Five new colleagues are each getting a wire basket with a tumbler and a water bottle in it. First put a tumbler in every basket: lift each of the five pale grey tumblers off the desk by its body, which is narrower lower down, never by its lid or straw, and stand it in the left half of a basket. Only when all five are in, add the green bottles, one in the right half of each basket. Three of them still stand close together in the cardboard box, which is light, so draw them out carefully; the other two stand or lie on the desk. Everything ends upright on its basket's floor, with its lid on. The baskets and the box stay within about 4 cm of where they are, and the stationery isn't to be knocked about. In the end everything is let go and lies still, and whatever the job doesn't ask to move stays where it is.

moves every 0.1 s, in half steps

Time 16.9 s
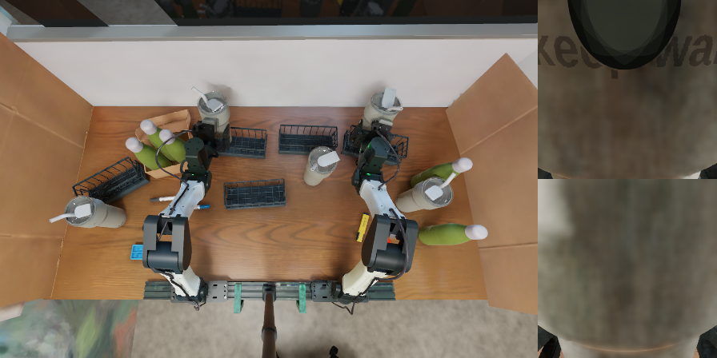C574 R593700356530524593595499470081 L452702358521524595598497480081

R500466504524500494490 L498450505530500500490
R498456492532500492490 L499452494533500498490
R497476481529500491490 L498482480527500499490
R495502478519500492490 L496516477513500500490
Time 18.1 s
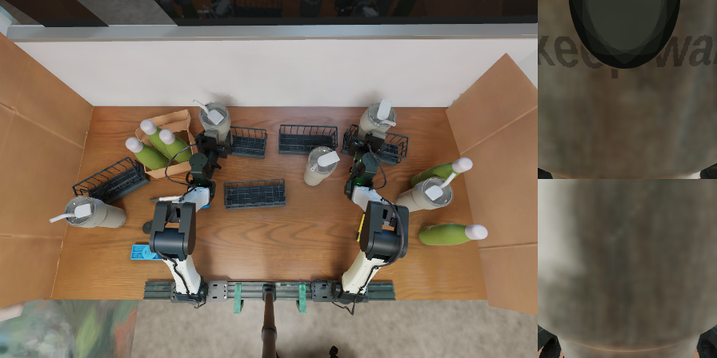C574 R592708353531508595595501469081 L452709356521508597598499479081

R495514487 L500510487
R495520487 L500516487
R495522487497498495490 L500518487
R496520489495498496490 L500518488
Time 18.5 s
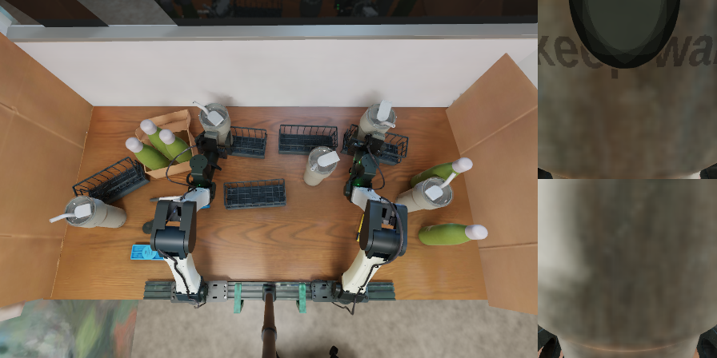C574 R592708353531506595595501469081 L452710356521506598598500479081

R496520489495498496490 L500516488
R496520489495498496490 L499516489494500501490
R496520489494498497490 L500516488494500501490
R496520489494498497490 L500516488
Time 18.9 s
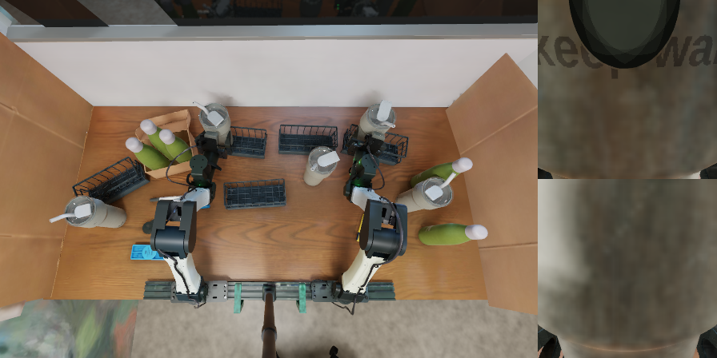C574 R592708353531506595595501469081 L452710356521506598598500479081

R496520489494498497490 L499516489
R496518489494498497490 L500516488
R496518489494498497490 L500516488
R496520489494498497490 L499516489
R496520489494498497490 L500516488
R496518489494498497490 L499516489
R496518489494498497490 L500516488
R496518489494498497490 L500516488
R496518489494498497490 L500516488
R496518489494498497490 L500516488
R496518489494498497490 L500516488
R497518490494498497490 L500516488
R498518492494498497490 L499516489
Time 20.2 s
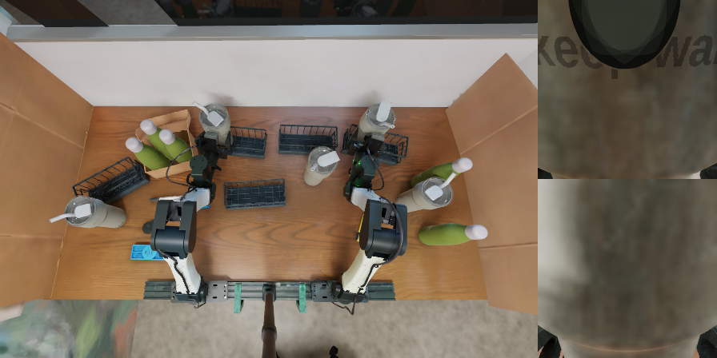C574 R592708353530505595595500469081 L452710355521506598598499479081

R498518492495498498490 L500514491
R498516492493500499490 L501514493
R499516494493500499490 L501514493
R499516494 L501514493
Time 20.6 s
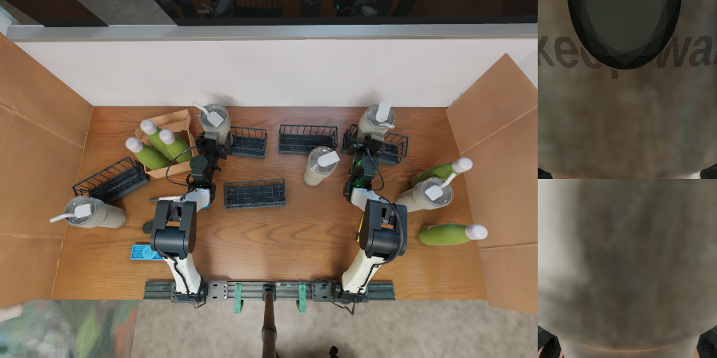C574 R592708352530505595595500470081 L452710355521506598598499479081

R499516494494500501490 L501514493
R499516494 L501512493
R499516494494500501490 L500512496
R499516494493500499490 L500512496
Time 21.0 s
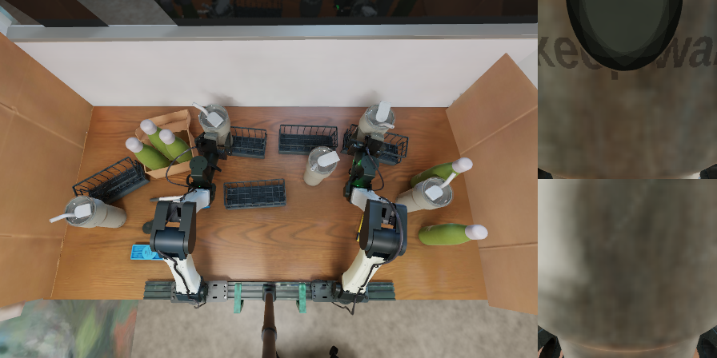C574 R592708352530505595595500470081 L452710355521506598598499479081

R499516494493500499490 L501512497
R499514494 L501512497
R499514494496500500514 L501512497496500500514
R499514494496500500510 L501512497496500500510
R499512494496500500508 L501510497496500500509
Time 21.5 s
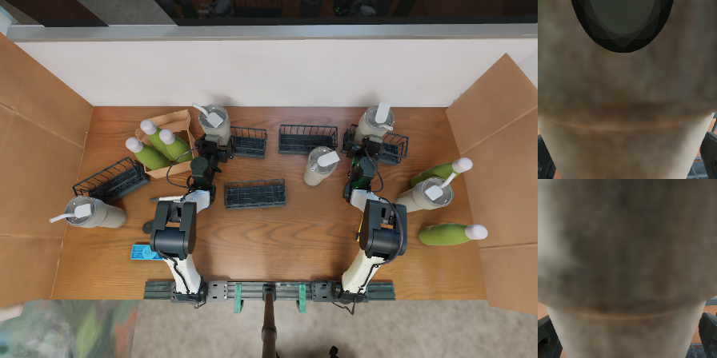C574 R591713351530511595595499470089 L452715353520512597598498480090

R502484504 L501480506509500500500
R501476506508500498500 L501474511509500500500
R501476506508500498500 L501474511509500500500
R496450493509500500500 L497434495514500501500
R490422478511500499500 L494396481519500501500
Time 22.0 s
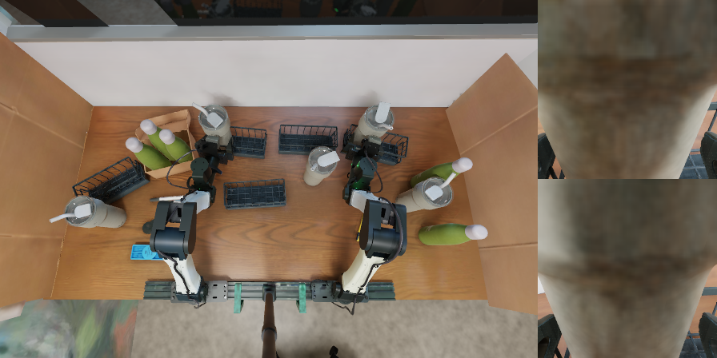C574 R591715349530514594595499470089 L452716351520515597598498480090

R485408460509500500500 L490384460514500501500
R481392453510500501500 L486374453514500501500
R488396449510500501500 L494394451513500502500
R496404447510502501500 L503416455513500502500
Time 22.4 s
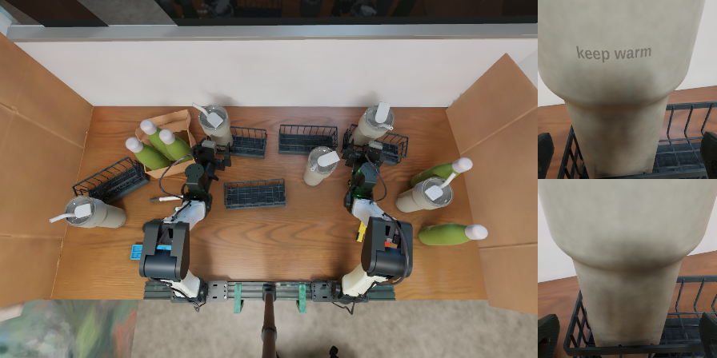C574 R588709340529520594596498471089 L451707342520517596598499479090

R512408439511504503500 L529428457514500501500
R526408431511506503500 L552432458516500500500
R537406414513508502500 L585434456517502498500
R546406400514512501500 L595436457518500495500
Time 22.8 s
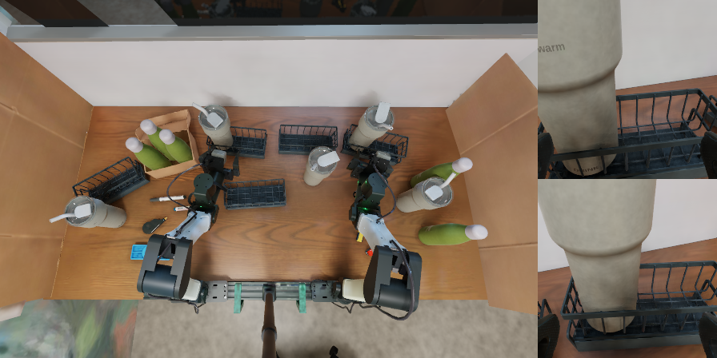C574 R591703326532525591594498467089 L463705332524518595597501475090

R542416393513512502500 L598436458517496493500
R539422392512512500500 L597436461519494492500
R537430393512512500500 L595436462518492490500
R536432394512512500500 L594438463516490487500
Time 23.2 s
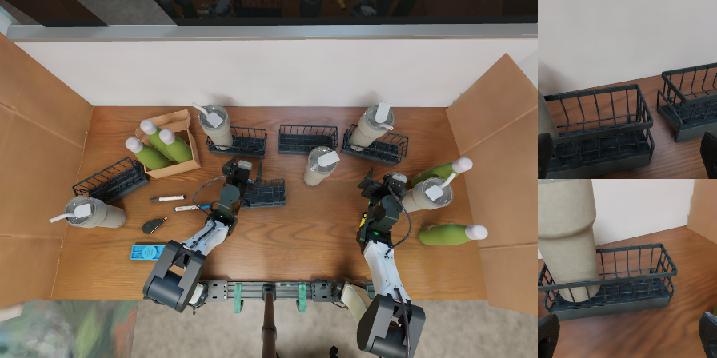C574 R598698305540529587591498459089 L484705323528518594596503471090

R531438406511510499500 L594440460515490485500
R526440415512510498500 L594442460515488485500
R521448429510506497500 L595446462513488486500
R518454440510506497500 L597450465513488486500
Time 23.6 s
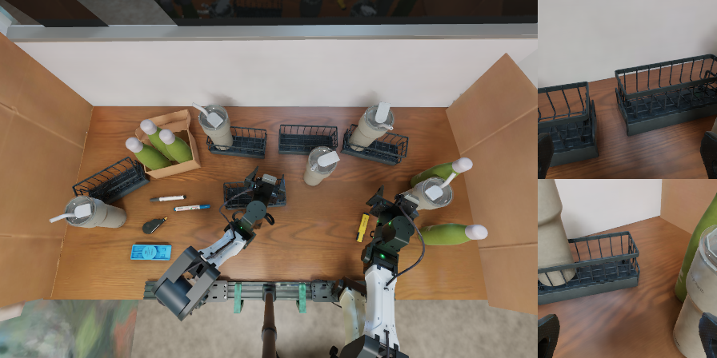C574 R602695290546531583588499452089 L503704312530516594595504469090

R513456457511502496500 L602456470510488485500
R510462465509502495500 L605466470508488486500
R506466481509500495500 L607466478508488486500
R502464495511498494500 L606464485510488485500
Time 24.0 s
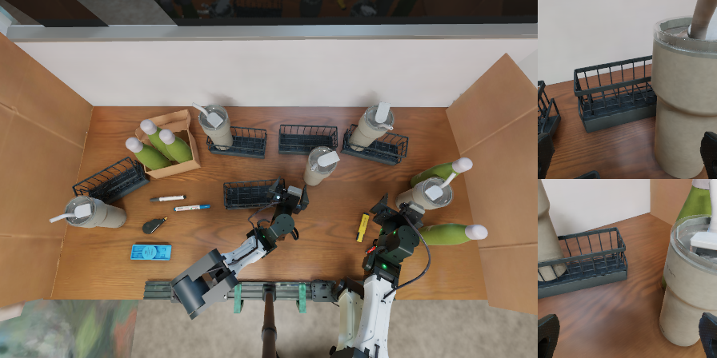C574 R604694284548532582586500449089 L522705304530516594595506468090

R501464502511496494500 L602468499509486484500
R503466501510498492500 L598476508508486485500
R503466501510498492500 L583492514508484485500
R503466501510498492500 L570504516509482484500
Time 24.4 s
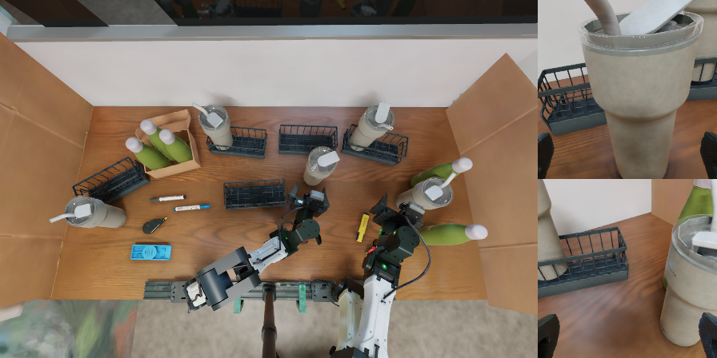C574 R604695284547532582587500450089 L537709302527515595596507472090

R503464501511498494500 L547524515508480485500
R503464501511498494500 L534532516509478484500
R503464501511498494500 L516524516508478482500
R503464501511500494500 L507516517507480483500
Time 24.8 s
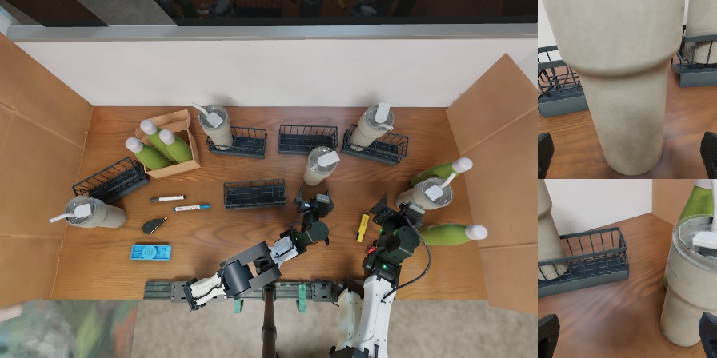C574 R604695284547532582587500450089 L541721303519515597597509479090

R503464501511500494500 L506492515507486483500
R503464501511500494500 L510472515507490480500
R503464501511500494500 L515460515509494479500
R504464503511500494500 L517460514509496479500
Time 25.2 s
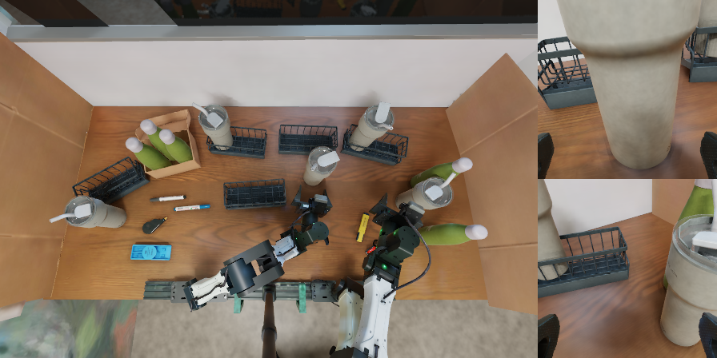C574 R604694284547532582587500450089 L540723303516514598598509483090

R504464503511500494500 L518464513507496480500
R504468503509500495500 L518468513507496483500
R504468503509500495500 L518468513507496483500
R504468503509500495500 L517468511507498483500
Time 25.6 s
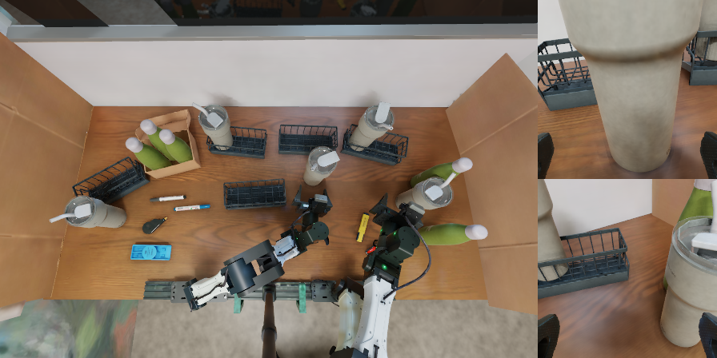C574 R604694284547531582587500450089 L540723303515514598598508484090

R504468503509500495500 L517468511507498483500
R504468503509500495500 L517468511507498483500
R504470503509500495500 L517468511507498483500
R504474503507500496500 L517468511507498483500
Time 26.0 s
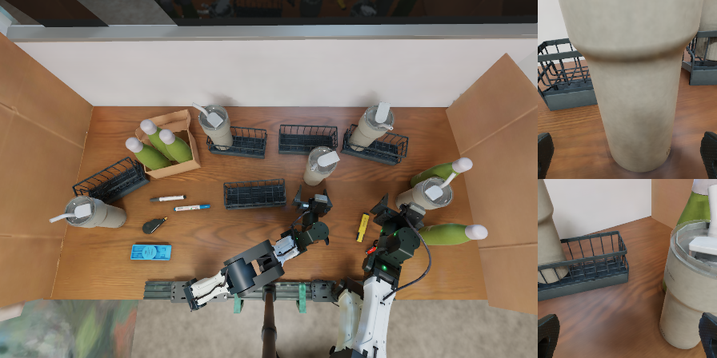C574 R604693283548530583587500450089 L540722303515513598598508484090

R502478504507498496500 L517468511507498483500
R502478504505498497500 L514474508504498486500
R502480504 L507486505502498492500
R502482504 L502494504
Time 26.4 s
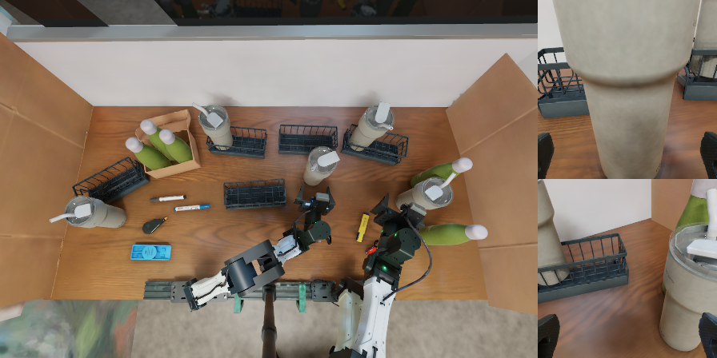C574 R604692283547529583587500450089 L542719304515510598599503485090

R502482504 L501496502
R500482504 L503496501
R500482504 L504496503
R500482504 L504496503
R500482504 L504496503
R500482504 L503496501
R500482504 L503496501
R500484504
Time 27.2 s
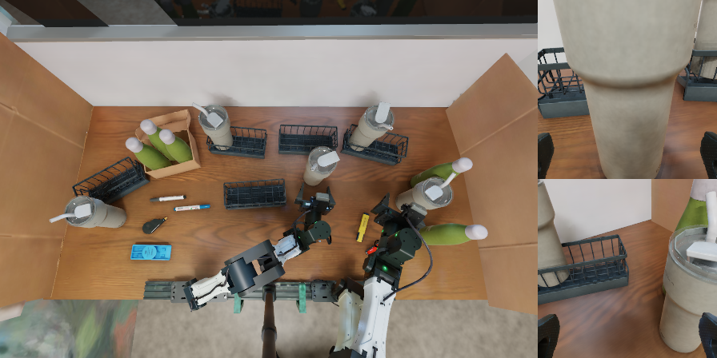C574 R604692284547529583587500450089 L542719305515510598599502485090

R502488504
R501494502
R501494502
R501494502
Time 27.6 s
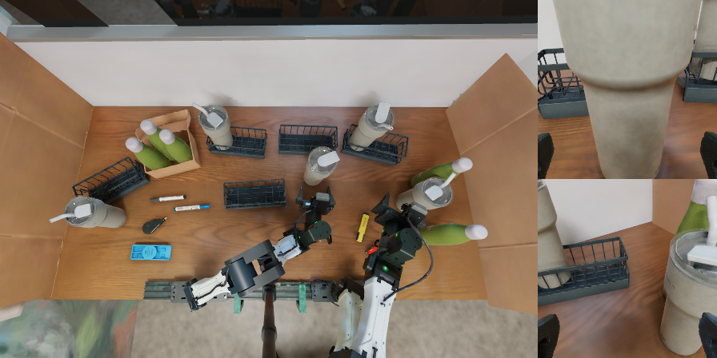C574 R604691284547528584587500451089 L542719305515510598599502485090

R501494502
R501496502
R501496502
R501496502 L503506519502500499500
R501496502 L506512536504500498500
R501496502 L507516551504500498500
R503496501 L502516558503500501500
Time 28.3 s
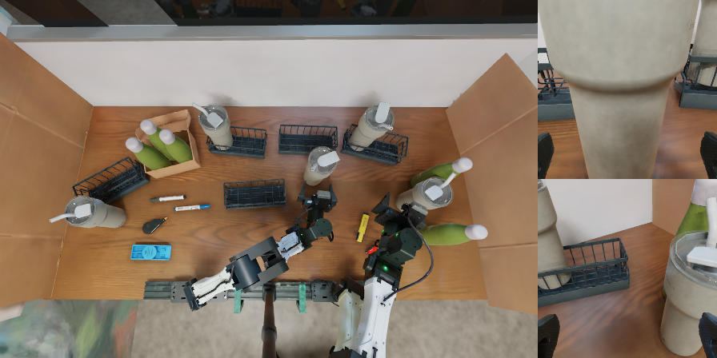C574 R604691284547528584587500451089 L544720308514507599599498486090

L499508553
L502504545505502504500
L504502537505504504500
L502504533501504506500
